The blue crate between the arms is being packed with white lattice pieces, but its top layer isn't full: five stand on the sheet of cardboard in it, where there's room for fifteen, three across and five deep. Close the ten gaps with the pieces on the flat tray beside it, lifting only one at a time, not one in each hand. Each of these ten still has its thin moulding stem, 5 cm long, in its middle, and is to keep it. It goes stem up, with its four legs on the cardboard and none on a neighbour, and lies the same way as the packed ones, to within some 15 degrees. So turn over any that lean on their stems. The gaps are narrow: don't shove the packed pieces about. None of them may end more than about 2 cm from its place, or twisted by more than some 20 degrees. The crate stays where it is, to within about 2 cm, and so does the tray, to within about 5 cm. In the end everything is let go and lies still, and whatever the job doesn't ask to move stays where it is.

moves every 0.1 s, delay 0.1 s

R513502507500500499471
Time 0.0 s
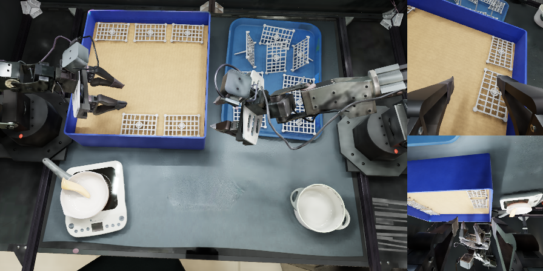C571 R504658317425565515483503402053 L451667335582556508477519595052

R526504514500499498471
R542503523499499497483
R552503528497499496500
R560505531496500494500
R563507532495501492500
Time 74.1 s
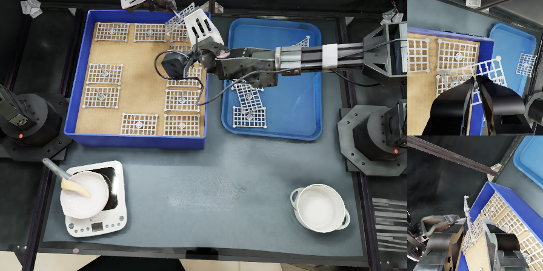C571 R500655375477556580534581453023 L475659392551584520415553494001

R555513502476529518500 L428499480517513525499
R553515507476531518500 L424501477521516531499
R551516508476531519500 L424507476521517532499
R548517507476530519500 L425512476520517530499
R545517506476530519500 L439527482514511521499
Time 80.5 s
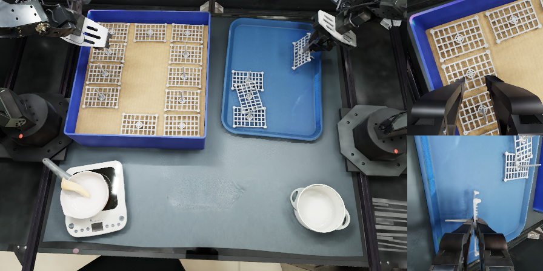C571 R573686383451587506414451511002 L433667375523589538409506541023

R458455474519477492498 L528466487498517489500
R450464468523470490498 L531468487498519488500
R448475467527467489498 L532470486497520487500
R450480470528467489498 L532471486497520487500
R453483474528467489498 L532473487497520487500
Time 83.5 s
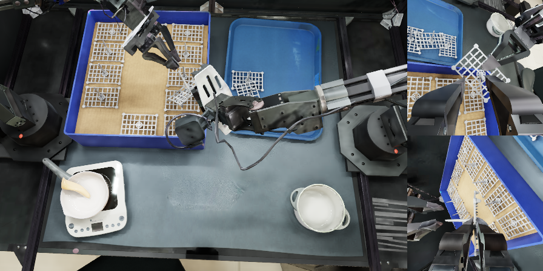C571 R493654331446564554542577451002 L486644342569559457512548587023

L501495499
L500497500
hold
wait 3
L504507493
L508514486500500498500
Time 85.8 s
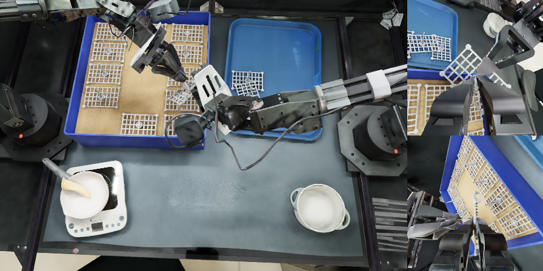C571 R492654331446564554542577451005 L490650336570556457515548587001

hold
R501500499500500500522
R501499499500500500522
R511489490499500500516
R521479482
R543478474491499497500 L486503501
R561485470485497494500 L473508501
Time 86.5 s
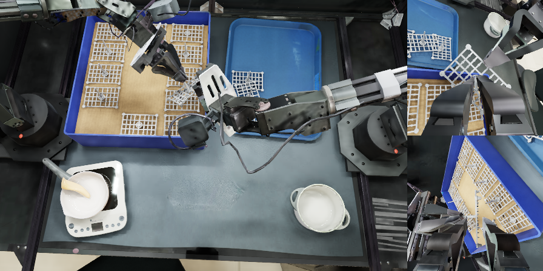C571 R501649325447568550542573446023 L487651336570557457515547587001

R574497475478497491500 L451510496508509503499
R580508479474497489500 L438510489516517506499
R583516483470497487500 L432509484524526509499
R583520486468498486500 L432510484527530510499
R582522487468499486500 L434512485528531511499
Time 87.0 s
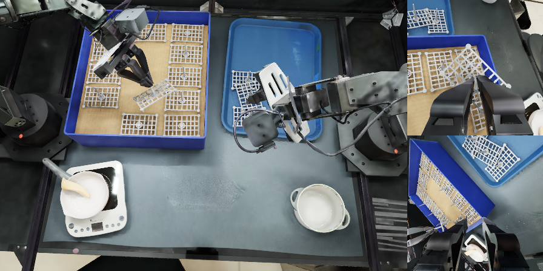C571 R535650316456589515554539425023 L461654333550575458540523589001

R581523484468499486500 L435512485529531512499
R574522483473498488500 L434518482528531512499
R568521484476498489500 L432524481527530512499
R555518486483498492500 L445536483518521508499
R545516489487500493500 L459544485510512505499
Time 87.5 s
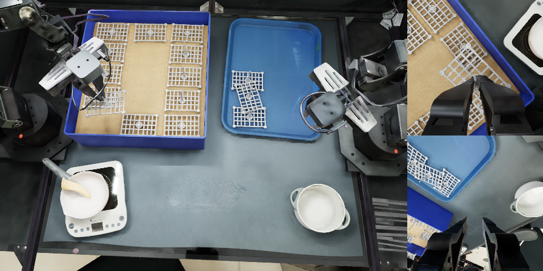C571 R562655311466593485558508419023 L436661326526593474571500570001

R526513491492499495500 L477545490504504503499
R512510494495499496500 L488542492
R505508496497499497500 L495527494
R503508497498499497500 L497514497
R502507497498499497500 L498507498
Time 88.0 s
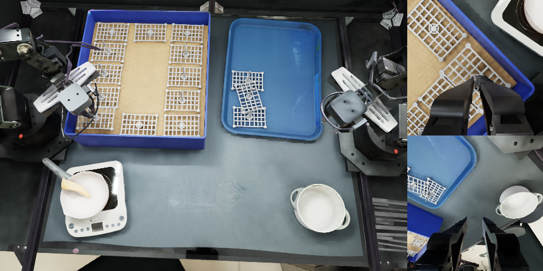C571 R568657309467592480558503419023 L431674323524594477573498568001

R501507497498499497500 L498505498
R501506498498499497500 L498504498
R501504499 L498504498
R501502500 L499503499
L500502499
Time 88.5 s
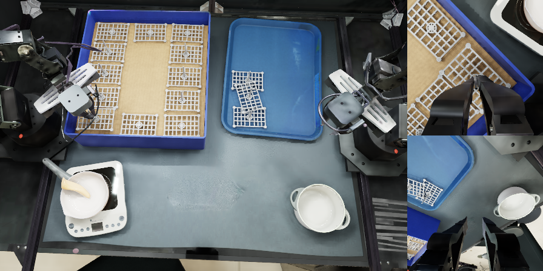C571 R568658309470593478559500419023 L430675323523594477574499568001

hold
hold
hold
hold
L499502499497499501499
L499503498495498501499
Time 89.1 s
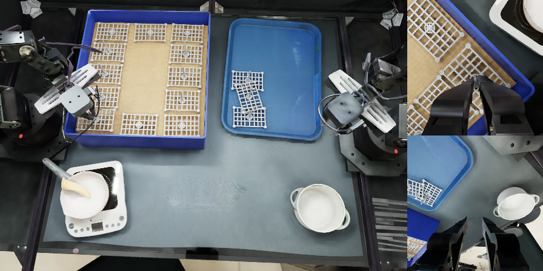C571 R568658309470593478559500419023 L430676322522594475573501568001

L499506499496498501499
L499508500
L499508500
L500507501
L500505501
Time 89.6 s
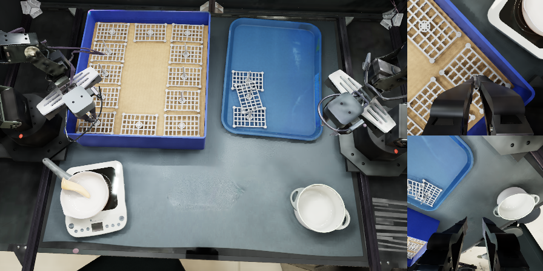C571 R568658309470593478559500419023 L430679322522594473572503569001

L500503501
L500501502
L499502501
L499502501
L499501502
L499501502500500500523
L499500502500500500523
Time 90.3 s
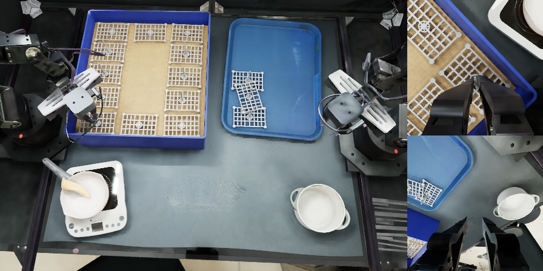C571 R568658309470593478559500419023 L430679322522594472572503569006

L498484503500500501517
L497467504
L514452510500498499500
L532444515500495497500
L554452519500491496500
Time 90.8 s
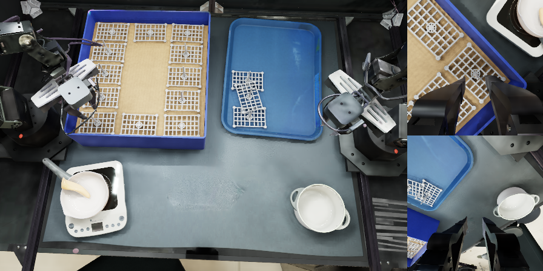C571 R568658309470593478559500419023 L435666326522594472570505571023

L566462520500489496500
L575472520500488495500
L578475519500487494500
L580477520500486493500
L580476519501486493500
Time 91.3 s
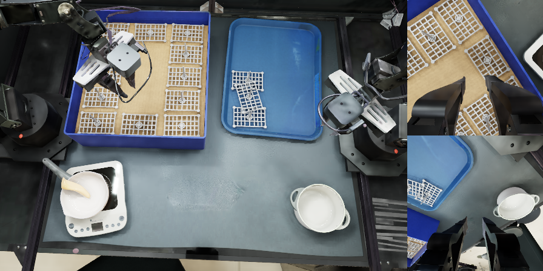C571 R568658309470593478559500419023 L466658335530592477553504585023

L580477519501486493500
L580478518501487493500
L579488518501488492500
L578496517501489492500
L573511515501491493500
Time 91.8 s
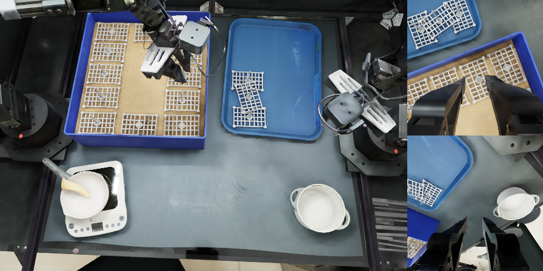C571 R568658309470593478559500419023 L499660343538591483535503594023

L567522512501493494500
L554529508501496495500
L545529505502499495500
L535521503502500495500
L530513502502500494500
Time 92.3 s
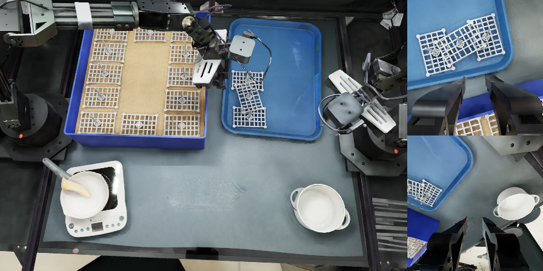C571 R568658309470593478559500419023 L517680347539591485530503595023

L521498500501501494500
L514486499501501495500
L510478498501501495500
L508477498502501495500
L507478498502501495500
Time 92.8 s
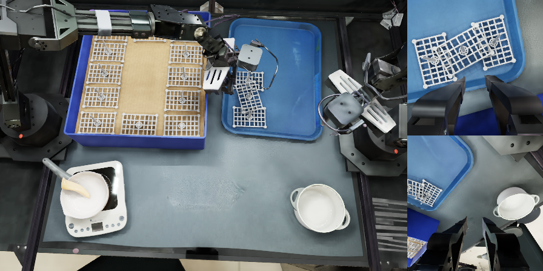C571 R568658309470593478559500419023 L520683347539591485530503595023

L508478498502501495500
L507479498501500495500
L505482499501500496500
L503488500
L501495500
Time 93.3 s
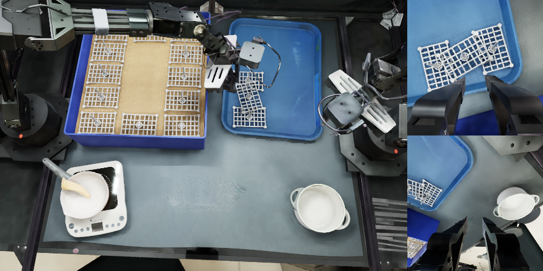C571 R568658309470593478559500419023 L522679347543589486531500595023

L500498500
hold
hold
hold
hold
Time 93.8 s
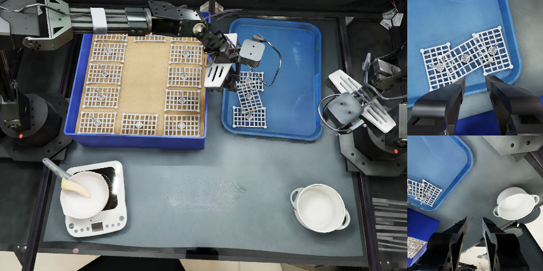C571 R568658309470593478559500419023 L522677347544589486531500595023

L509501502
L519503503
L526508503
L529513502
L525520502
L520526502
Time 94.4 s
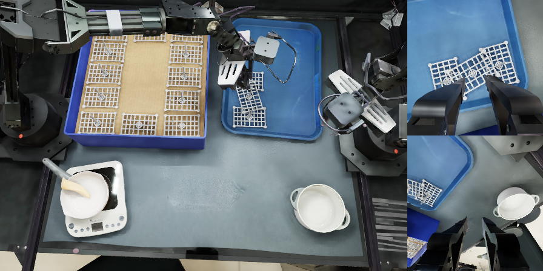C571 R568658309470593478559500419023 L533679348545588486531499595023

L511533502
L505537500
L502534500
L498534499
L496526499
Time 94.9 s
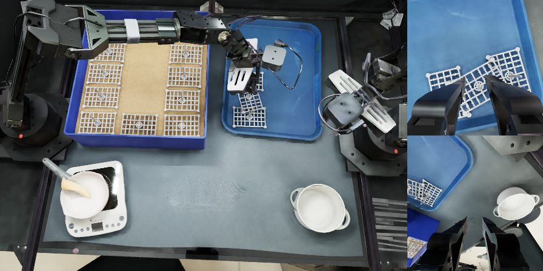C571 R568658309470593478559500419023 L537688349546588487530499595023

L495520498499501503500
L495515498499502503500
L495514499500501503500
L495513499
L495513499500501503492
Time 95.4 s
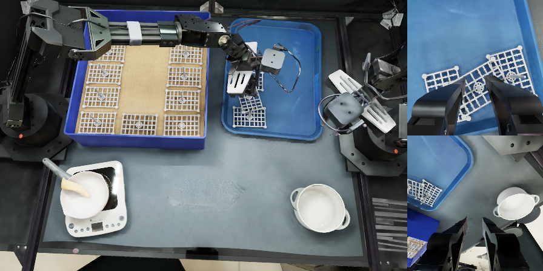C571 R568658309470593478559500419023 L536689349545588486531499595023

L496510499499501502491
L497507499499501501494
L498504499
L499502500
hold
